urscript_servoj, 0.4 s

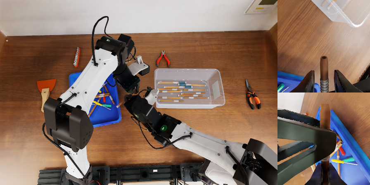R joints 53 87 43 13 15 91, 297 65 153, 70 50 -51, -33 -40 -85, 7. L joints -24 116 109 -83 23 27, 328 36 162, -20 -35 -92, -72 -58 38, 24. Camera 67 30 794, 37 -2 -93, -3 -100 1
servoj([0.9200, 1.5212, 0.7544, 0.2246, 0.2543, 1.5817]) # right
rq_move(236) # right
servoj([-0.4224, 2.0272, 1.8950, -1.4474, 0.3997, 0.4657]) # left
rq_move(189) # left

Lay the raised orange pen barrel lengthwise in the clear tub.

servoj([0.9130, 1.5120, 0.7520, 0.2081, 0.2591, 1.5927]) # right
rq_move(255) # right
servoj([-0.3974, 1.9574, 1.8664, -1.4266, 0.3899, 0.4339]) # left
rq_move(190) # left
